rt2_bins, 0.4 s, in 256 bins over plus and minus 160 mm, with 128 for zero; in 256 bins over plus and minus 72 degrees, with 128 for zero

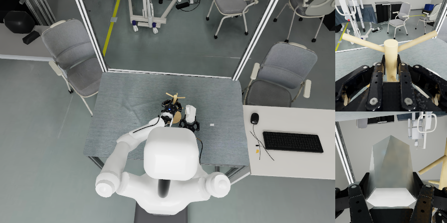R 507 -172 137, 99 -13 5, 13 99 9, 66. L 576 -63 234, 91 -28 -30, -29 -96 -1, 23. Camera -153 -2 1362, 49 -1 -87, 2 -100 3

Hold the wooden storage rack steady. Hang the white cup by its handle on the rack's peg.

0 130 130 129 127 127 128 184 128 128 128 128 128 128 255
